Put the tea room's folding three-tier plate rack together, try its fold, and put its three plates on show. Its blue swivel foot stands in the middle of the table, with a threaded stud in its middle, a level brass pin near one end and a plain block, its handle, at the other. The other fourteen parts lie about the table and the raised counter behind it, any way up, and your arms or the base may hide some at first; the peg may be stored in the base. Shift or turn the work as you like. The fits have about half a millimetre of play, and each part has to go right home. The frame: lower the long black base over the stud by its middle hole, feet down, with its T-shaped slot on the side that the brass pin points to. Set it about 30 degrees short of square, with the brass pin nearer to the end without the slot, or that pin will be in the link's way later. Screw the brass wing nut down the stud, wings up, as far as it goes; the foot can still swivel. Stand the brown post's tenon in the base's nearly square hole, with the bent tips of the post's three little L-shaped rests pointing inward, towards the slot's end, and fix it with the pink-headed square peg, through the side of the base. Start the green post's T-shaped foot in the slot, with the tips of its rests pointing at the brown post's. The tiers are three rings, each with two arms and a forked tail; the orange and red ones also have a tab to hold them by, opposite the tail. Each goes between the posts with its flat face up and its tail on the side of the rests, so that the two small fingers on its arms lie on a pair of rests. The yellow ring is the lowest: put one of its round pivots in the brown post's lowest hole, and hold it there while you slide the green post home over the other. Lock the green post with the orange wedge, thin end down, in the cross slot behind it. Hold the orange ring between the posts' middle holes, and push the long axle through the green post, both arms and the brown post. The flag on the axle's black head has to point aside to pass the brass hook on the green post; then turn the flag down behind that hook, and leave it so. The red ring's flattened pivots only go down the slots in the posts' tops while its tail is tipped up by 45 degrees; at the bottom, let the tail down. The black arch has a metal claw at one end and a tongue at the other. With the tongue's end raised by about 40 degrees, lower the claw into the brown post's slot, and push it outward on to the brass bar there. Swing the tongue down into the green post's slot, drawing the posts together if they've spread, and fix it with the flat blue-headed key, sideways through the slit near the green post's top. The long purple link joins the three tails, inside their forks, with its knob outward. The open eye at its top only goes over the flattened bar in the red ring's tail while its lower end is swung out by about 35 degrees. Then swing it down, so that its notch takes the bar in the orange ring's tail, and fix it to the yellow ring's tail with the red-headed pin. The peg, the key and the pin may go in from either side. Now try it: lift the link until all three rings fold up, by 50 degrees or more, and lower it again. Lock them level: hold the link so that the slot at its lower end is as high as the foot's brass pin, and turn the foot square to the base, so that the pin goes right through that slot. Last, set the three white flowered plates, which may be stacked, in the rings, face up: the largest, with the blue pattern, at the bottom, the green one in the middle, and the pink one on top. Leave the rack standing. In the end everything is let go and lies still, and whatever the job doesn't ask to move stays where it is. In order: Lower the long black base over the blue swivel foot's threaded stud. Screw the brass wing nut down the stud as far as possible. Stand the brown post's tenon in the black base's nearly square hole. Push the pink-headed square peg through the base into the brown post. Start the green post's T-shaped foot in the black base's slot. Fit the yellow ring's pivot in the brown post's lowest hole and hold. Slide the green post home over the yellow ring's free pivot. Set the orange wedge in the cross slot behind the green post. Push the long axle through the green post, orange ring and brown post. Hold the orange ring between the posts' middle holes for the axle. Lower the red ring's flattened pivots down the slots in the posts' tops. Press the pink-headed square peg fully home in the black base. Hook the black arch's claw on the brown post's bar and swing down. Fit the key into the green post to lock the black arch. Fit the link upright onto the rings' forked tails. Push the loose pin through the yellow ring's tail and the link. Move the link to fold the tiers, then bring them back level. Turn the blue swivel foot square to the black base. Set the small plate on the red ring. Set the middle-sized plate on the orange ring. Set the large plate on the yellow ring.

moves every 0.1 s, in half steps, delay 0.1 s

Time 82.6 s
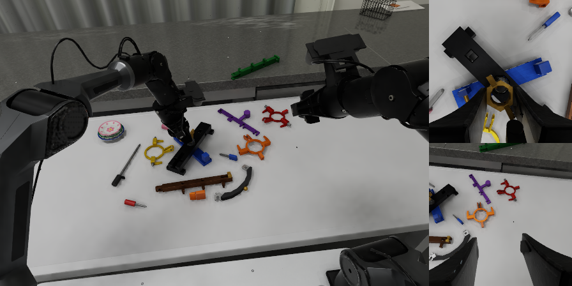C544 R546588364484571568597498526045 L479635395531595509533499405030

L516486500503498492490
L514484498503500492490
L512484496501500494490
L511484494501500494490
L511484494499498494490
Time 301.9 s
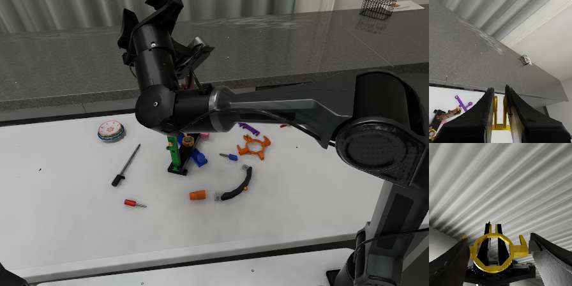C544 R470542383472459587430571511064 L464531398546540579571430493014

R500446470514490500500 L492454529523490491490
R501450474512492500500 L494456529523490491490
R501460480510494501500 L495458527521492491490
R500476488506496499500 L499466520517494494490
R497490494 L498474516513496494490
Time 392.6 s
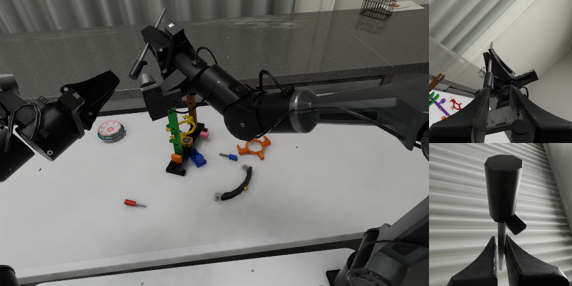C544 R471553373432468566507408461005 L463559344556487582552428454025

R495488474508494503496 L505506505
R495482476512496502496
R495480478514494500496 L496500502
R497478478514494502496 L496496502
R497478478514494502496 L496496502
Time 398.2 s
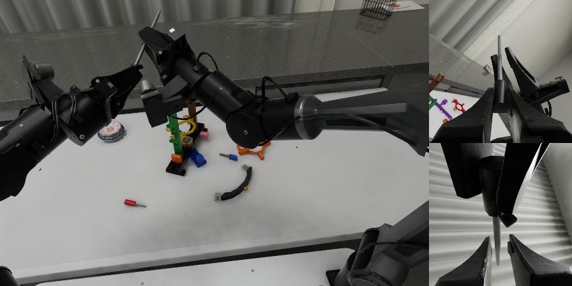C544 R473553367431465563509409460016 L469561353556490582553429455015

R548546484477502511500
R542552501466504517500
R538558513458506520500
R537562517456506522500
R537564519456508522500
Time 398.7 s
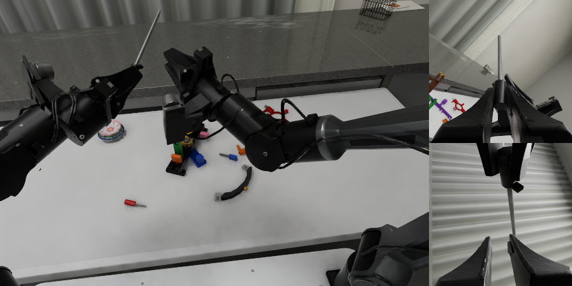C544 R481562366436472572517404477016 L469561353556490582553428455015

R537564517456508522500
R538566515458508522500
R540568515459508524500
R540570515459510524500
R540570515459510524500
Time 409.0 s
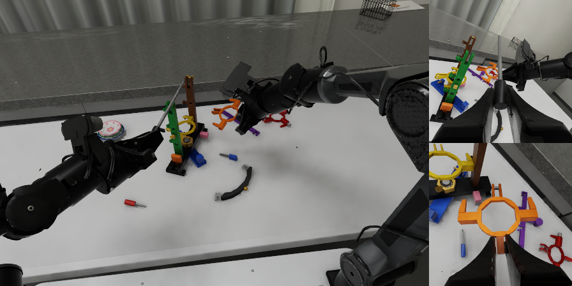C544 R513617393460576551552473581007 L472592348552517584579453461015

R454496474478472517494 L480590472493498539490
R456498471473474522494 L474588471493498541490
R460500469471476522494 L472582471495500539490
R458496469471478524494 L471576476495500539490
R456492471473480526494 L473568479497502537490
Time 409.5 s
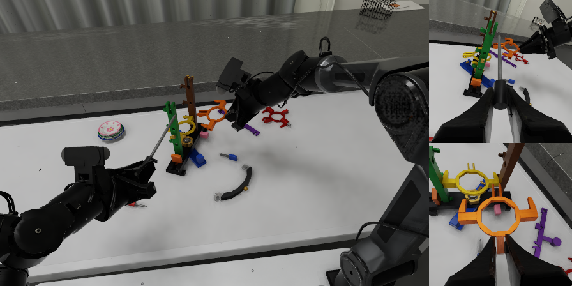C544 R505615391446576536538484591007 L465608344540532586590471469015

R456490471475480525494 L478558483498504534490
R460488471477482525494 L482550484500506530490
R468490474479486521494 L492538487499508524490
R467494476482490516494 L504528498498508518490
R465496480484494514494 L511520505500510514490
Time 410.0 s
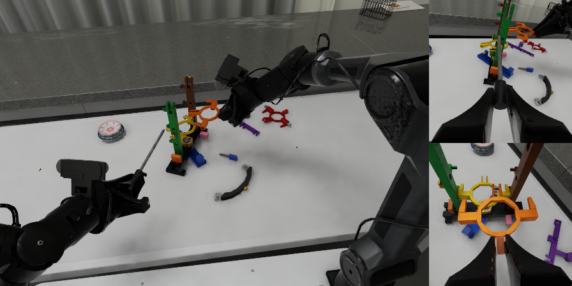C544 R502613391439574528533491594007 L460613342533537587594481472015

R461496481483494512494 L515518508499510510490
R461496483483496512494 L521516507499514508490
R459496481485496512494 L525514507497514508490
R463498481485494512494 L525514507497514508490
R465498482485494512494 L525514505497514506490
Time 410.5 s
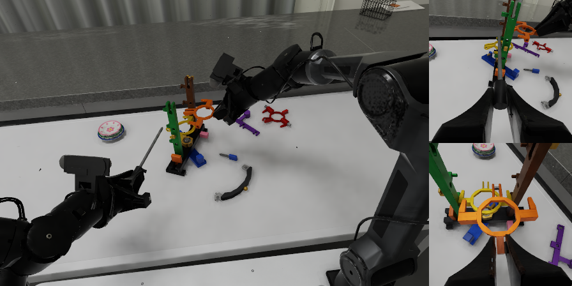C544 R499613392438573527532492594008 L460614346530537588595484474015

R471496482485496512494 L522516499497514506490
R475496479485496512494 L522516495497514506490
R477496477487496510494 L519514491497512506490
R479496477487496510494 L517514492497512506490
R479496479485496512494 L517512492497512506490
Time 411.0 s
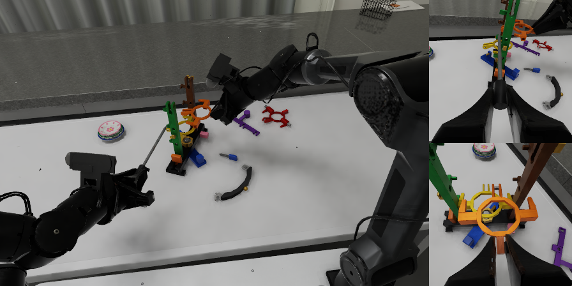C544 R497614393438573527532492594008 L461615347531538587595485473015

R481496476485494512494 L515514490497512506490
R483496480487496510494 L513512492499510504490
R488496483491496507494 L507508495499506504490
R493496491495498505494 L502504498
R495498495 L498504498
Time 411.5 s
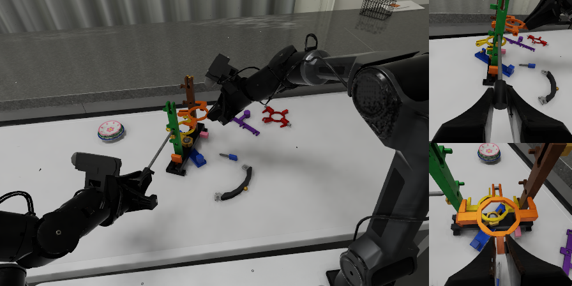C544 R495613391435572523532498595008 L463616346535539585594487468015

R498500496
hold
hold
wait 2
R498502498
R494502497498498500494
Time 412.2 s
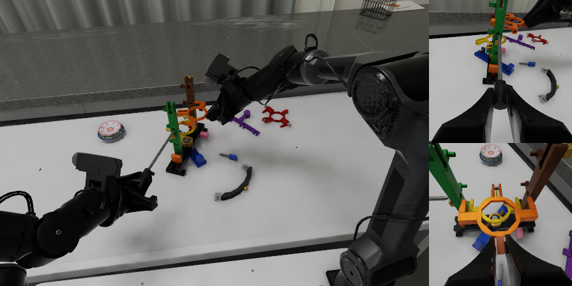C544 R495613390434572523532499595008 L463617346534540585594488468015

R494502497
R496502499
R488500504
R477498509
R481498507
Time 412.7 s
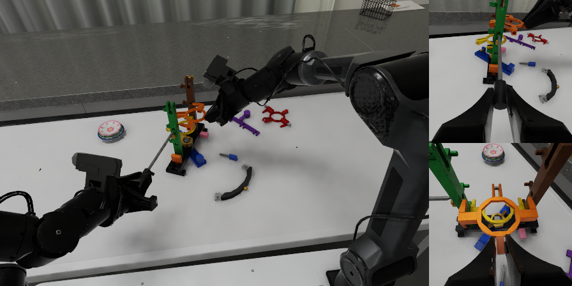C544 R493614390434572521531501595008 L463617346534540585594488468015

R481498509
R483498512
R482498514
R487498510
R489498509
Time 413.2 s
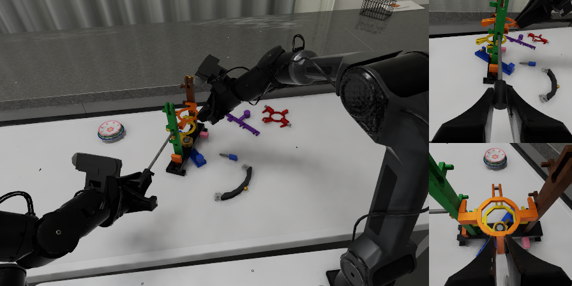C544 R489614391433571520531502595008 L463617346534540585594488468015

R489498509
R485498508
R483498508
R491496509
R497496506
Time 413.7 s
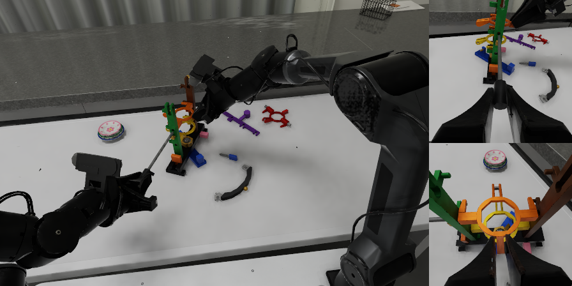C544 R486614392433572520531503595008 L463617346534540585594488468015

R501496506
R501496506
R501496506
R501496506
R501498504
hold
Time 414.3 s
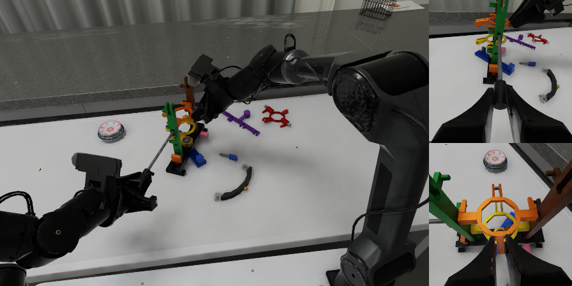C544 R485614392433572520530502595008 L463617346534540585594488468015

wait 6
R502498502
R502498502
R502496504502500502494
R502496504
R502496504
hold
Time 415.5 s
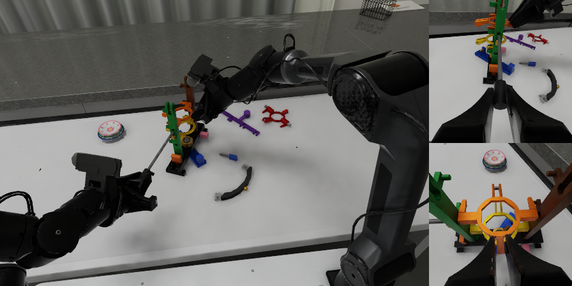C544 R485614392434572521530501595008 L463617346534540585594488468015

hold
hold
hold
hold
hold
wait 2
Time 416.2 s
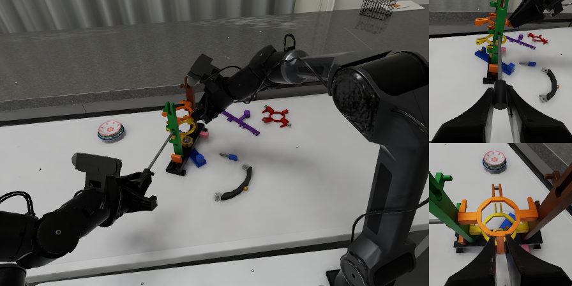C544 R485614393433572521530500595008 L463617346534540585594488468015

hold
hold
hold
L500500498
L499500496502500502490
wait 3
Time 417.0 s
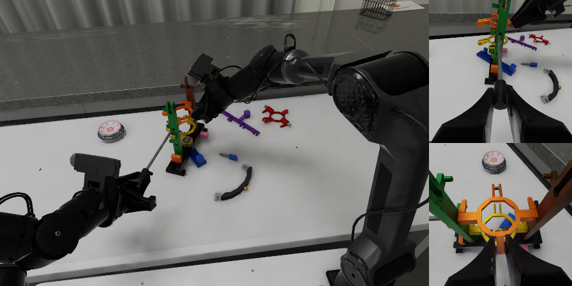C544 R485614393433571521530501595008 L462616346533539586594488469015

L504500498502502500490
hold
hold
hold
hold
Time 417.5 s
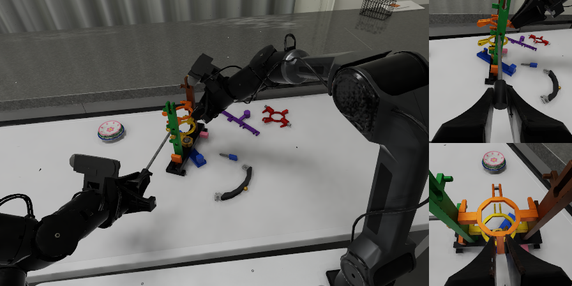C544 R485614393433571521530501595008 L462616346533539586594488469015

hold
hold
hold
hold
hold
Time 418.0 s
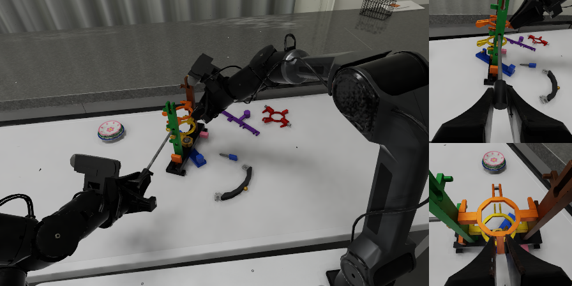C544 R485614393433571521530501595008 L462616346534538586594488468015

L500500502
L499500504
L499502504
hold
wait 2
L501502504
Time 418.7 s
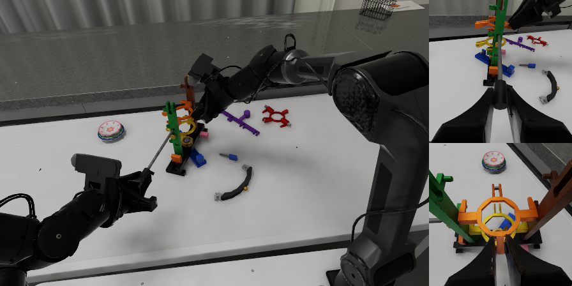C544 R485614393433571521530501595008 L463616346534538586594489468015

L501502504
L502502504
L504502503
L506500503
L507500505
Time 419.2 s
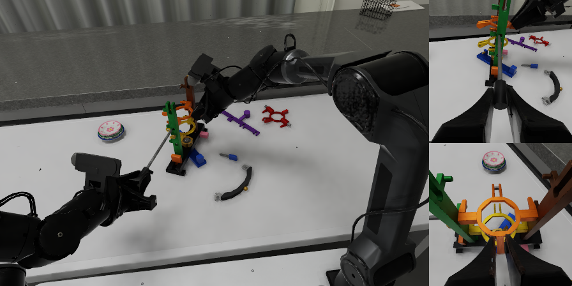C544 R485614393433571521530501595008 L462617347534538586594489468015

L509498509
L509498511
L511496509
L509494505
R498500496 L508492503
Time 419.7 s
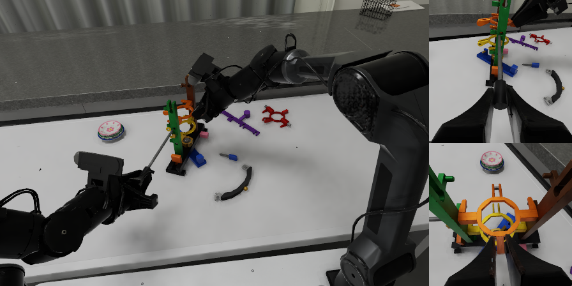C544 R486614393433571522531500595008 L462618348534539586594490468015

R498500496 L508492503
R498500496 L508492503
L508492503
L506492503
L506494503
L504494501
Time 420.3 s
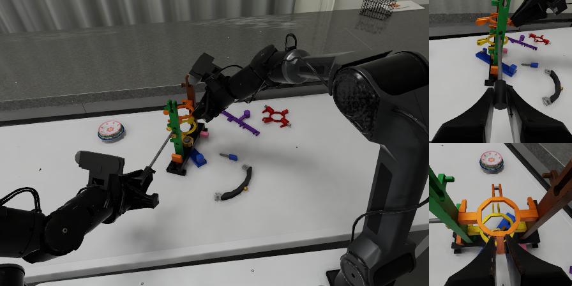C544 R486614394434571522532500595008 L463618348534539585594489468015

L502494502
L500494502
L498496502
L500496502
L500496502
L500496502
L498496502
L498496502
L500496502
hold
L500496502
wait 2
L499498496
L499498490
L494498487
L492502483
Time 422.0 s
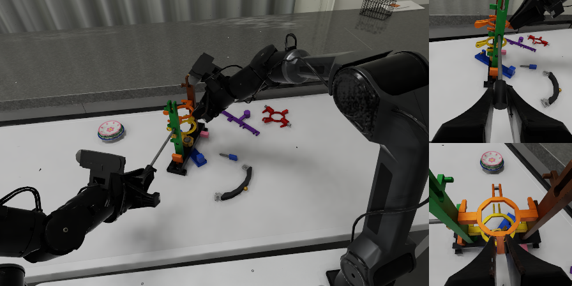C544 R486614393433571522531500595008 L464616348534538586594489467015

R503500506 L488506485
R503502506 L489508489
R503502506 L489510493
R502500504 L489514493
R502500504 L489516491
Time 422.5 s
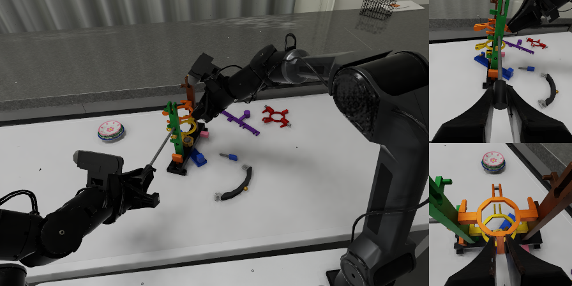C544 R486614393433571521531500595008 L464615347534537586594488468015

R502502504 L489516491
R502502504 L491516493
R502500504 L495516493
L497512494
L499508496
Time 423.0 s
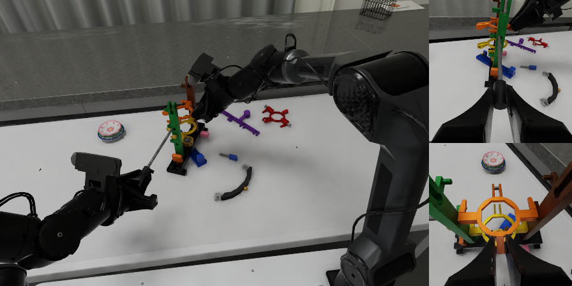C544 R486614393433571521531500595008 L462616347534537586594489468015

L500506498
L502504498
L502504498
hold
hold
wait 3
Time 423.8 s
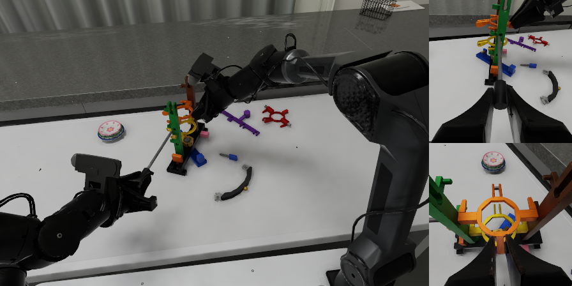C544 R486614393433571521531500595008 L462617346534538586594488468015

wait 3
R502500502
hold
R502502502498498500494
hold
hold
R504506499
R504508499
R504506499
R502506500
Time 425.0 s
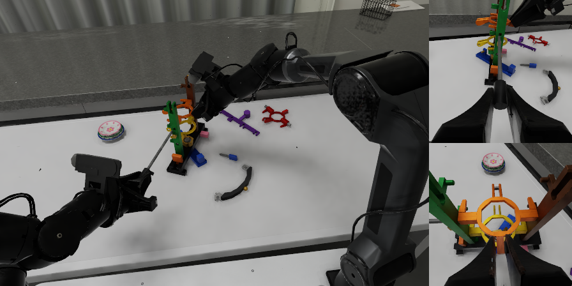C544 R486613393433571521530501595008 L462617346534538586594488468015

hold
hold
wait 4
L502500500
hold
L502498500
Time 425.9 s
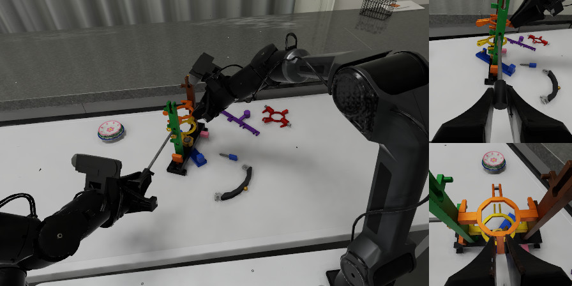C544 R486614393433571520530501595008 L463617346534538586594488468015

hold
L502496502
L502496502
L502496502
L502496502
L502496502
L502496502
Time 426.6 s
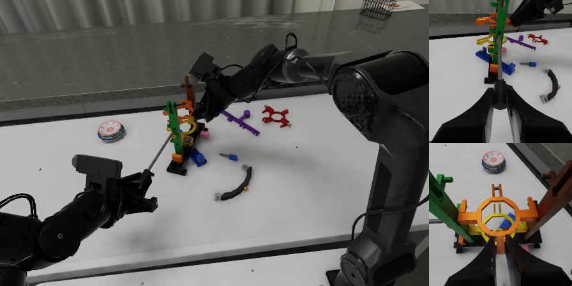C544 R486614393433571520530501595008 L463617346534539586594489468015

L502496502
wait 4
L498498502
L498498502
L496496502
L496496502
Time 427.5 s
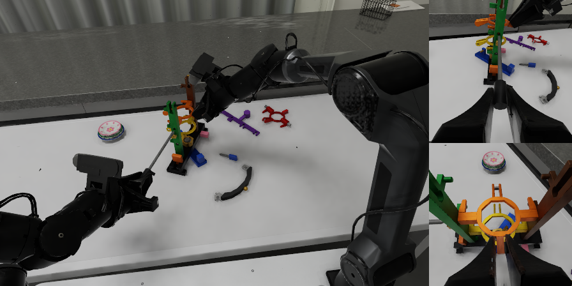C544 R486614393433571520530501595008 L463617346534539586594489468015

L498496502
hold
hold
hold
hold
hold
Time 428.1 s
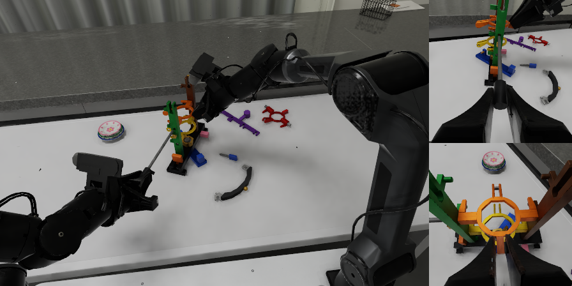C544 R486614393433571520530501595008 L463616347534538586594489468015

hold
hold
hold
hold
hold
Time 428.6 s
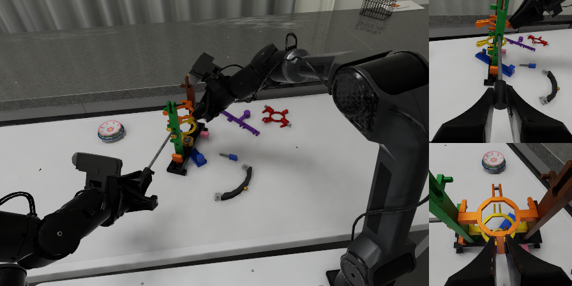C544 R486614393433571520530501595008 L463616346534539586594488468015

L500500502
L501500504
L503502506
L505502505
L506502503
L506504501
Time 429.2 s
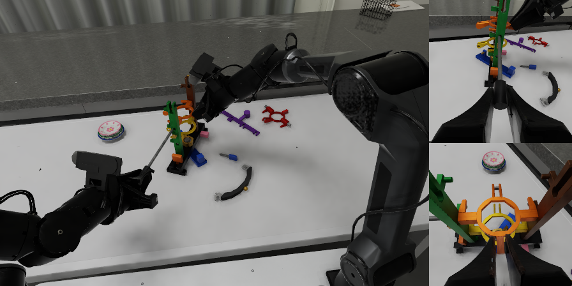C544 R486614393433571520530501595008 L463616347534538586594488468015

L504504501
L502502502
L500502502
L500502502
L500504502
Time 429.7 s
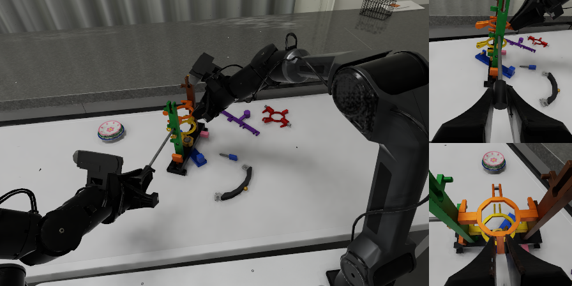C544 R486614393433571520530501595008 L463616348534538586594488468015

L500504502
L502504502
L504506499
L504506499
L504504501
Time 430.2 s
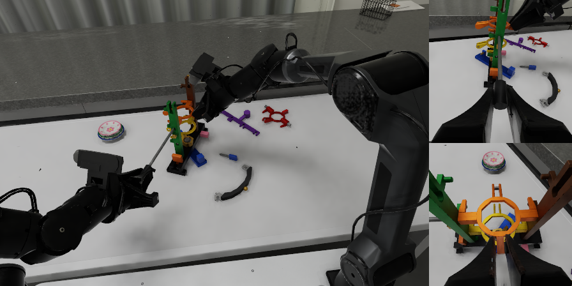C544 R486614393433571520530501595008 L463616348534538586594488468015

L502500504
L501498504
L501500508
L501504510
L503502508
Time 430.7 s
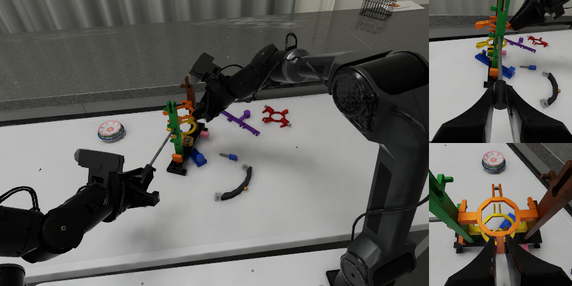C544 R486614393433571520530501595008 L463616349534539586594488468015

L503502506
L502502504
hold
hold
hold
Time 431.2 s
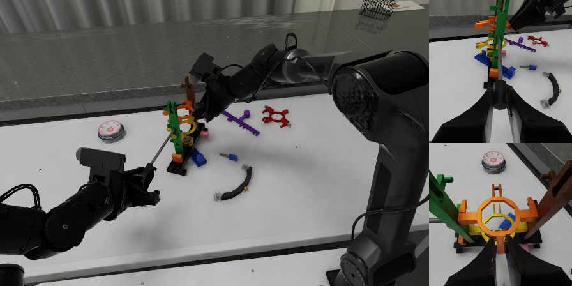C544 R486614393433571520530501595008 L464616349535539585594488467015

hold
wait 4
L500498502
hold
L501498504
L501498504
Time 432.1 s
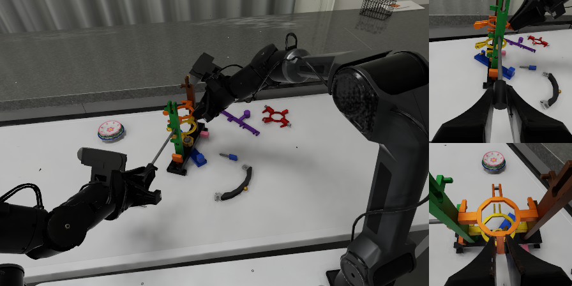C544 R486614393433571520530501595008 L464616350534539586594488468015

hold
hold
L502498502
L502498504
L505500505
L505500505
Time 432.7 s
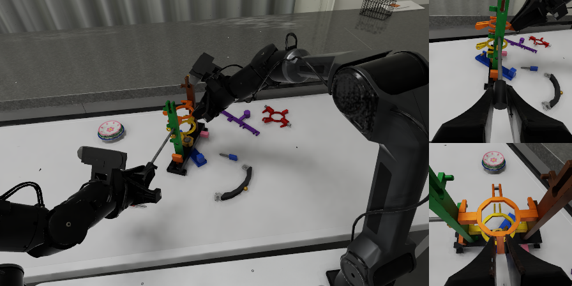C544 R486614393433571520530501595008 L464616350534539586594489468015

L505500505
L502498504
L503498508
L506498511
L505498507
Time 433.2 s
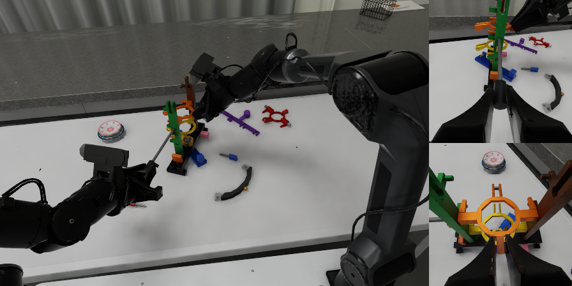C544 R486614393433571520530501595008 L464616352534539586594489468015

L502498504
hold
hold
L503498510
L505498520
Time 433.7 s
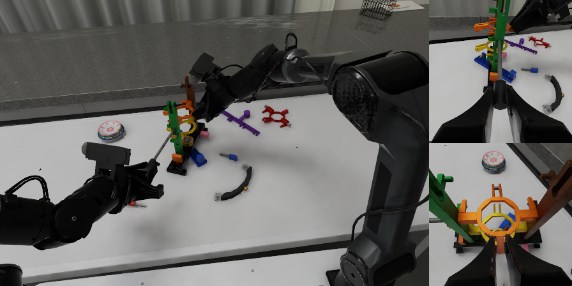C544 R486614393433571520530501595008 L465616353534539586594489468015

L507498525
L510498527
L510498529
L508498529
L508498527
